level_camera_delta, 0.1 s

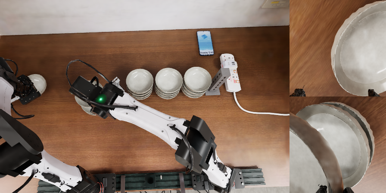R -188 652 225, -33 89 31, 66 45 -60, 10. L -488 693 288, -20 94 27, -56 -33 76, 48. Camera 793, -1 93 36, 100 1 0

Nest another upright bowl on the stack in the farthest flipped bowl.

R497528497501500497490 L493526505500500500499
